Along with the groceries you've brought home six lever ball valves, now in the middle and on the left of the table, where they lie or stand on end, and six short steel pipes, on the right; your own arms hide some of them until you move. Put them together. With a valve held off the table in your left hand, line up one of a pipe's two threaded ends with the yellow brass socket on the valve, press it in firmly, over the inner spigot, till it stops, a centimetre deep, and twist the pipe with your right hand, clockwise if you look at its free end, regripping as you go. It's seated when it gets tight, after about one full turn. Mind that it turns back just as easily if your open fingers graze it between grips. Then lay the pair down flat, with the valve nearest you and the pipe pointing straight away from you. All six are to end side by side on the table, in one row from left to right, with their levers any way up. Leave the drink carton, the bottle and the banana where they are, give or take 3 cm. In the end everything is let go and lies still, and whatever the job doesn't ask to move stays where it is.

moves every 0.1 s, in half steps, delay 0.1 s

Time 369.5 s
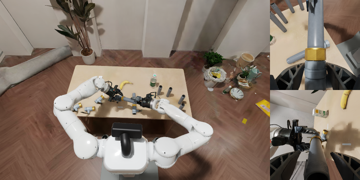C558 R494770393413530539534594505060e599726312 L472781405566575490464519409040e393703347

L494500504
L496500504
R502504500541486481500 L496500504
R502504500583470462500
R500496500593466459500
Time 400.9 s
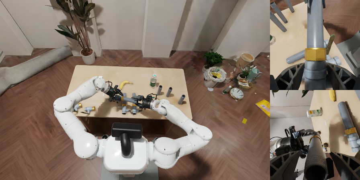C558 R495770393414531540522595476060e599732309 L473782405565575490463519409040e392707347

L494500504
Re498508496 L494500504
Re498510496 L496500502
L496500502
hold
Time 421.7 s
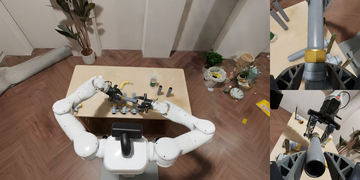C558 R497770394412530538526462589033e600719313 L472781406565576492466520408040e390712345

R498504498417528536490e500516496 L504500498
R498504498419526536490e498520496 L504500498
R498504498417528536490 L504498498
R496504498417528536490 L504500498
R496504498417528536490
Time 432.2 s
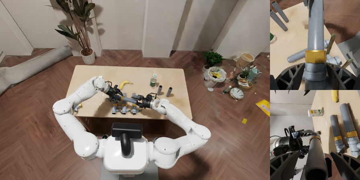C558 R497770393412529538523595482060e599731308 L472781405565575491465520408040e389712344

R559484480 L480508505498492500490
R559484480 L463516511496484502490
R556484478 L456524507494470504490
R558484478 L466524499492464505490
R544492495513500489493 L471522488490464505490
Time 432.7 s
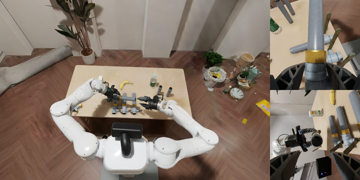C558 R509766388412529538523596482060e603725301 L466784407564576501483516403040e386712341

R529500512526500478493 L473522490490464505490
R519496517530500478500 L473522490490464505490
R519494519530500478500 L471522490492464505490
R519496519528500476500 L471522490492464505490
R519496517528500476500 L471522490490464505490
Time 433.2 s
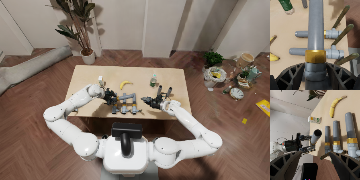C558 R516767392420537548546589508054e605721297 L458790406557580518521507402040e379713333

R519496517530496476500 L475518492492466505490
R519496517530494478500 L473518494492464507490
R519496517531490480500 L473518492492464507490
R519498515529486480500 L473518492492466505490
R521498518527484480500 L473518492492466505490
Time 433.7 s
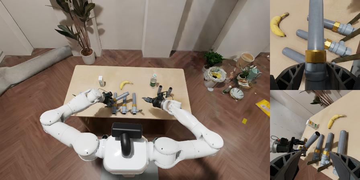C558 R520767395423539551559573533054e605720297 L452795405546584529550502413040e376714328

R517496519527482482500 L473518494494464504490
R517496519529482482500 L473518494494464504490
R517498517529482482500 L473520494492464505490
R517498519527484482500 L473518494492464507490
R517498519527484480500 L473518494492466507490
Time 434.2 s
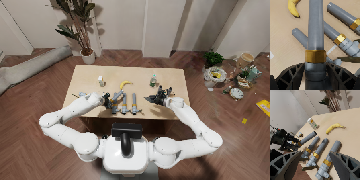C558 R525766399422540548562550560054e605721299 L445800404530588536577500436040e375717326

R517498517527482482500 L475518494492466505490
R517498517527482482500 L476518496494466504490
R517500517527484480500 L478516498494466506490
R517498517529482482500 L478516496492466507490
R517500517527482482500 L478516498494466504490
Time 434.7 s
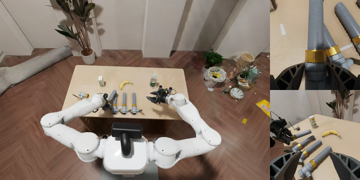C558 R529766404421542545556518581054e604721302 L438805401512592536595500469040e376719327

R519502517527484480500 L474518500494464504490
R515498515527482480500 L472518498494464506490
R517500515527482482500 L472518498494464506490
R517500517527482482500 L480534502496476504490
R519502517527482480500 L486550505498486504490
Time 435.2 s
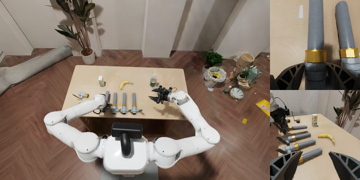C558 R533766407421544543543490590054e603721305 L433810401499594533600502496040e379721330

R517498517527482480500 L490548499498494502490
R517500517527482480500 L492536499
R517500517527482482500 L492518503502500502517
R517500517527482482500 L494508502500502502517
R517502517527484480500 L495478492498502502512
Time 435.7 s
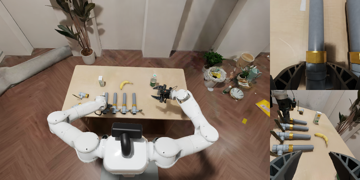C558 R538766411422547541523460589054e602722308 L432816401498595533600502499054e379723331

R517502517527484480500 L497448486
R517500517527482482500 L479442490502508502500
R519500517527482482500 L461452491502516502500
R519500517527482480500 L440474497502524502500
R517500517527484480500 L430492501502528500500
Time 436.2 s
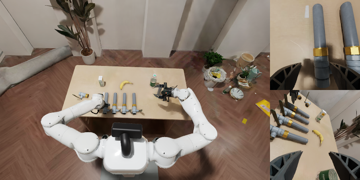C558 R543766416424551541496434575054e601722311 L426804400504594534599502484055e374717323

R517500517527484480500e495510508 L420502498498526500500
R517502517527482480500e493510511 L415504496498526502500
R517506515520482476500 L415504496500526502500
R517508515516482473500 L415506494498526502500
R513506515512482469500 L415506494498526502500
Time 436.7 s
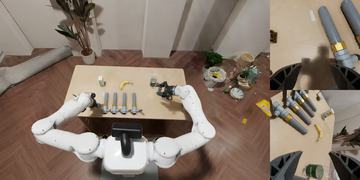C558 R547768419430560539468425558054e599722315 L408802401515593533590501457055e369713313

R513510513510484467500 L415504496498526502500
R511506515510484467500 L415506494498526502500
R513508515508484467500 L415506494498526502500
R513506515510482467500 L415506494496526502500
R513506513510482467500 L415504494498526502500
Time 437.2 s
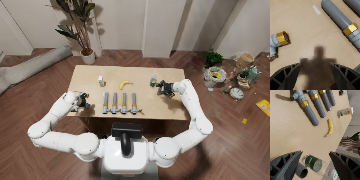C558 R550771422444575535441434546054e596721320 L392801402523593529577500436055e368712311

R513506513508484467500 L415506496498526502500
R513508513507484465500 L417508494496526502500
R513508515509482465500 L417506494498526502500
R511508513510482467500 L417506494498524502500
R505502508505490482500 L443508492496512504500
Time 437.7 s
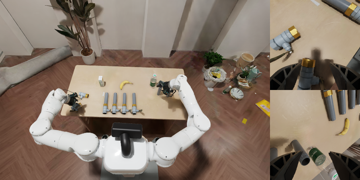C558 R555773425464587534417454531054e594719324 L374799403532592523557501418055e370712315

R502502506503492486500 L451508492496510504500
R511506507504490480500 L453508490496518502500
R509506507504490480500 L445510490496514502500
R504502506503494488500 L461512489496508502500
R509504507507490481500 L477512488494502504500
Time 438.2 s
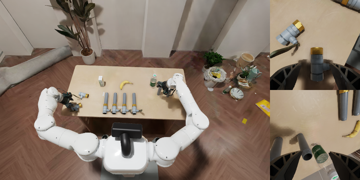C558 R557775427475590535408467521054e592718327 L365799403534592520547502412055e372714321

R515508511508484469500 L487512487494500502500
R509510509508484469500e495480512 L491510487
R507506510506486473500e497478510 L491510487
R513500509506488477500 L491510487
R509500511506490479500 L491510487
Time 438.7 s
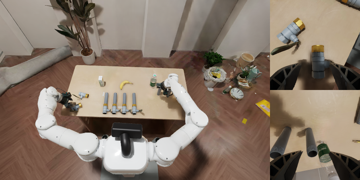C558 R560776429493592539401489508054e591716329 L365799403534592519546501411055e373714322

R509508507504488478500 L491508489
R507506508504488478500 L495506492
R504504504503494488500e498482504 L496502496
Re502482502
R506494502
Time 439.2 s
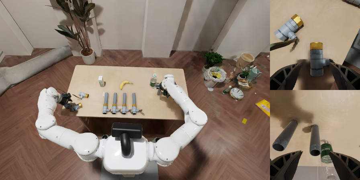C558 R560778430501591541400500501054e590715330 L364800402533593518547500412055e373714322

R504494502
R504498502
R506500502
R504500502
hold
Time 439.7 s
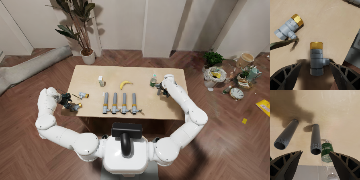C558 R561778430501591541400500501054e590715330 L364800402533593518547500412055e373714322

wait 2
R501526512 L512526505
R500548522 L523548508500498500500
R495544510 L520540502
R493538509 L514532503
R497536514e485494517 L515532507500498500500
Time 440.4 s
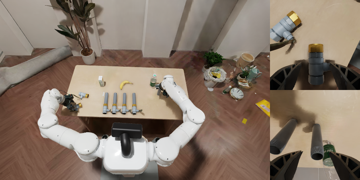C558 R561784435501591542400500502054e587717333 L367808403533593518548500412055e374716324

R497538512e483492517 L516534505
R499522512 L510528503
R497512508 L506516502
R496514504 L504512502502498500500
R498516504 L504514504
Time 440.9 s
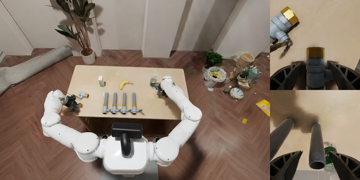C558 R561791437501591541400500502054e584716336 L369814404532593519548501412055e376719326

R496518504e491490509 L506516500
R496518504e491488511 L506516502
R499510508 L504514502
R497510508 L504514502
R496510504 L502510502
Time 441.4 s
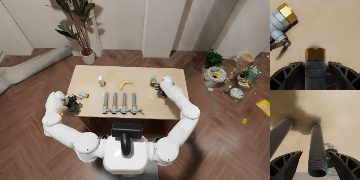C558 R561794439501591541400500502054e583716337 L370817405532593519548501412055e376720327

R496508498500500500464 L502504502500498500467
R498504498500500500464 L502502502500498500467
R498504498498500500479 L502500502500500498480
R500504498498500500486 L502500502500500498483
R500504496500500500486 L502500502500500500483
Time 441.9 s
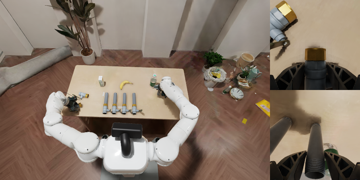C558 R561795439501591541400500502033e582716338 L370817405532593518549500413040e377721327

R500502496500500500486 L502500500500500500483
hold
hold
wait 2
R495480486500498502490 L510478499502502498490
R490456473500498504490 L518454501504504498490
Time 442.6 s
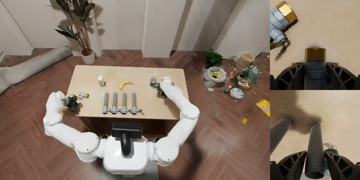C558 R560795437501591540400500501033e584716336 L371817404533593518548500412040e376720326

R474450472509500513490 L535450507508510497490
R456452479518500523490 L553462510512516495490
R450468470516498525490 L563470509514518493490
R449472468514498525490 L559468508514516493490
R449470468516498525490 L559468510514516495490
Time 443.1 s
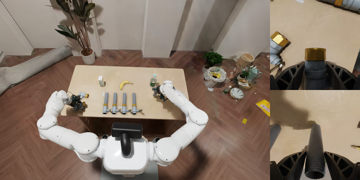C558 R548786427483585549402480499033e594715325 L386808404540589520535506407040e372716320

R448470470516498525490 L561468511516516495490
R449472468516498525490 L561468509514516493490
R447472468516498525490 L559468508514516493490
R449472468514498525490 L559466510514516495490
R449470468514498525490 L559466510514516495490
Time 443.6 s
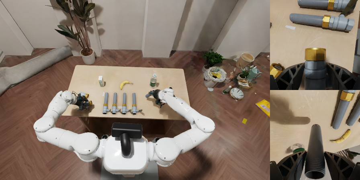C558 R535782418465574557408461494033e599716316 L400803404547585522523513403040e371714318

R449470468516500525490 L559466512516518493490
R447472468516500525490 L559468510514518493490
R447472466516498525490 L557468510514516495490
R447472466516498523490 L561466511516516495490
R449474466514498523490 L561466509516516493490
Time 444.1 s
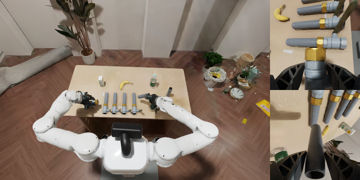C558 R522776409450557566419443488033e602718308 L416797405556580523508522403040e371714317

R447474464514496525490 L559468510514516493490
R447474464516498525490 L561468509514516493490
R447476464514498525490 L565466511514518493490
R445478462514496525490 L563466511514518495490
R447476464514498525490 L563466511516516495490
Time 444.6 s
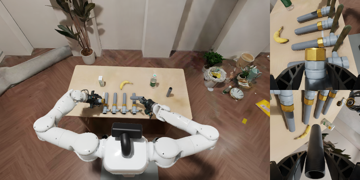C558 R509771400438536570434429478033e603721305 L431791405563575521495531405040e372714319

R443476462514498525490 L565464509516516493490
R441474462514496525490 L563466509514518493490
R462482477509496515490 L539476511510510495490
R468484480509498511490 L533476512510508495490
R467478482511500515490 L537476509510510495490
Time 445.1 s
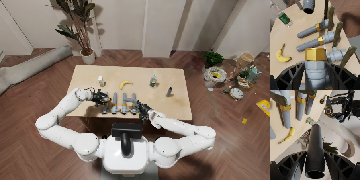C558 R498767392433517572447420470033e601726307 L444786405570569519484540410040e373714323

R460480477509496517490 L541474509510510495490
R475484486507498510490 L525480508508506497490
R480490500504500504490 L519482509508504497490
R478492506 L523482510508504497490
R479492508504498504490 L523482508506506498490
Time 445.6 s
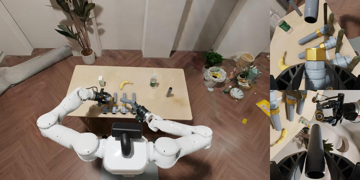C558 R492767390431512572452418468033e600729309 L450784405572567518481544412040e374714324

R483492507504500504490 L519482509506506498490
R483490507 L515482509506504498490
R482490505 L515484511506502498490
R482490505506498504490e490516507 L517484511506502498490
R486490505506498504490e492514505 L515484509506504498490
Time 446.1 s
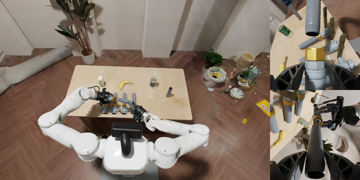C558 R488768391431510572454418467033e597732312 L454783405573566516478546414040e375715326

R492490505 L509484507
R496486504 L503486510
R496484504 L501488510
R496484504 L501490510
R496484504 L501490510
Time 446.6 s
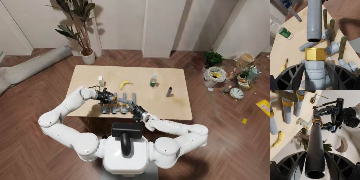C558 R487768391431510571454418467033e597733312 L455782405574566516477546414040e375715326

R498486504 L501490508
R500490502 L500492506
R500494500 L500496504
L500496502
L500498502
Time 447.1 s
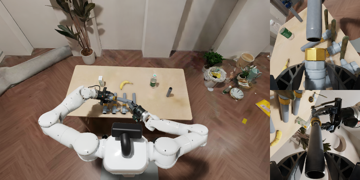C558 R487767391431508571455418465033e596733312 L455781406574565517477547415040e375714326

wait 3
R492502503498500498490
R486506505498500496490
R482504503
R486506503498500496490
R490506503
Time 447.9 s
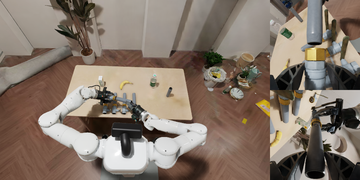C558 R485767392431511572452419467033e595734314 L455781406574565517477548415040e375714326

R492502501
R492504501
R494506502
R494504502
R494504500
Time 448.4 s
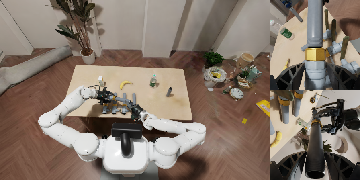C558 R484768393431511572452419467033e595734315 L455781406574565517477548415040e375714326

R494504500
R496506502
R496506502
R494506502
R490506503
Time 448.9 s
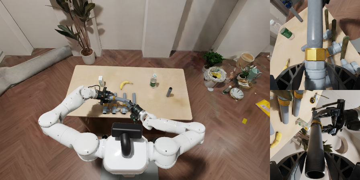C558 R482768393431511572452419467033e594735316 L455781406574565517477548415040e375714326

R488508505
R490508505
R488508505 L504500498
R486510505 L504498498
R488510503 L504498498
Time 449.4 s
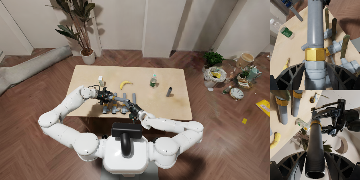C558 R480768395431511572452419466033e592736318 L454781407573566517478548415040e375714326

R492508501 L504498496
R496508498 L508498495
R496508498 L508498495
R498508498 L508498495
R498508498 L508498495
R498508498 L508498495
R498508498 L508498495
R498508498 L508498495
R498508498 L508498495
R498508498 L508498495
R498508498 L508498495
R498508498 L508498495
R498508498 L508498495
R498508498498498500529 L508498495
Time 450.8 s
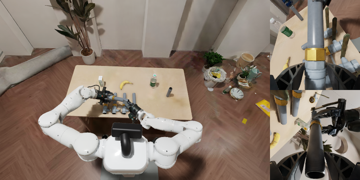C558 R479768395431510572452419466033e591737319 L454781407573566518478548415040e375714326

R498508498498498500529 L508498495
R498510498498500498519 L506500496
R500508498
R500506498
R500504498
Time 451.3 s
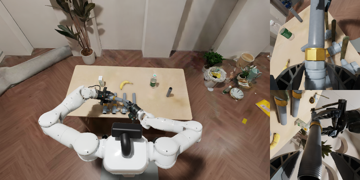C558 R479769395431511572452419466060e591736319 L455781406574565516477548415040e375714327

R500504498
R502502498494490496500
R502502496487478493500
R508492505489478491500
R511490509491478491500
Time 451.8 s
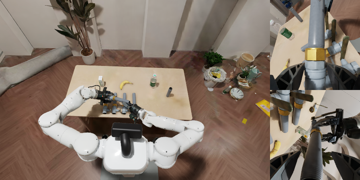C558 R478771393423520560453418467060e593733319 L455781406574565517477548415040e375714326

R508490505489478491500
R511490507489478491500
R507488508491478491500
R509490509491478491500
R505490508463500511500
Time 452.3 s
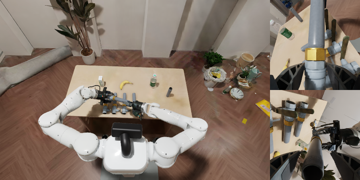C558 R480771392413533537455415472060e595727320 L455781406574565517477548415040e375714326

R503490512434524529500
R498496500459516517500
R498500498492504503500
hold
hold
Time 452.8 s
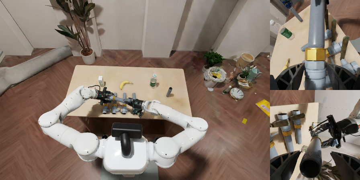C558 R480770392413534537463407497060e595727320 L455781406574565517477548415040e375714326

hold
R500496502
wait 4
R502506498502504504500
R502512496506506506500
R501516492502504502460
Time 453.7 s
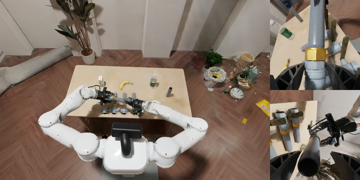C558 R480770393414530541465406495060e595727320 L455781406574565517477548415040e375714326

R500510494498500500460
R500504498500500500472
R500502498500500500485
R500502498500500500485
R500502498500500500485
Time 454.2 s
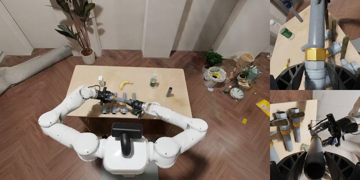C558 R480771392414530541465406495033e595729319 L455781406574565517477548415040e375714326

R496500500
R492496505
R492496505459514519490
R496496502421526538490
R496498500413530543490 L504498500
R496498500411532543490
R496498500411530541490
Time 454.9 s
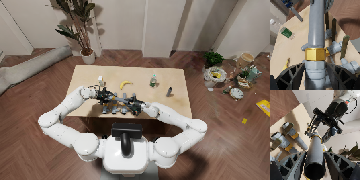C558 R479771393414530541505425566033e594731318 L454781407574565517478548415040e375714326

R496498500411530543490
R496498500413532543490e493530488
R496498500413532543490e493532486
R496500500411532545490
R496500500411530543490
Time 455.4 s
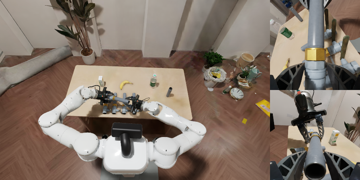C558 R479771393414530541543500590033e593736316 L455781407574565517477548415040e375714326

R496498500411530543490
R496500502411532543490
R496500502411532543490
R498500502411532543490
R498500502411532543490e487534485
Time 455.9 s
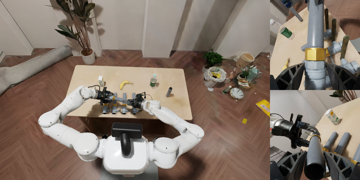C558 R478770393414530540546581537033e591742314 L455781407574565517477548415040e375714326

R498502502411532543490e487534485
R498502502411532543490
R498502502411532543490
R500504502450518524529
R500504502490504505529
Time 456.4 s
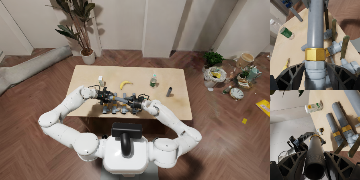C558 R478771393414530540514591461049e589748311 L455781406574565516477548415040e375714327

R500500502500502500520
L494502502
L494500502
L494500502
L496500502
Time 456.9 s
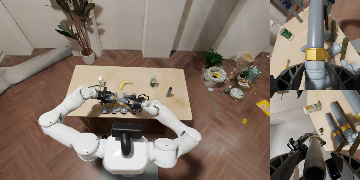C558 R478771393414530541513591461061e589748311 L455781406574565516477548415040e375714327

R500500500541484481500
R500498500583470462500
R502498500593468455500
R500498498591468455500
R500498496591466457500
